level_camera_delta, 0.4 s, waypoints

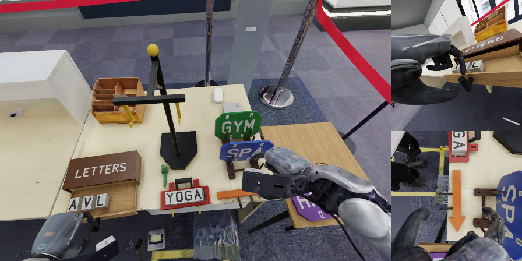R 155 468 174, -32 95 -1, -10 -2 99, 76, tips 72 60 133, 64 161 132, 38 110 68, 21 117 74, -1 120 70. L -331 575 61, -1 98 21, 14 21 -97, 30, tips 54 -103 134, 42 -143 136, 17 -115 74, -1 -124 83, -22 -128 77. Camera 638, -3 82 58, 100 3 0

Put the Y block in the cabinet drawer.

R500500500500500500502t500500500i500500500 L504477504498499497517t500506502i501497501
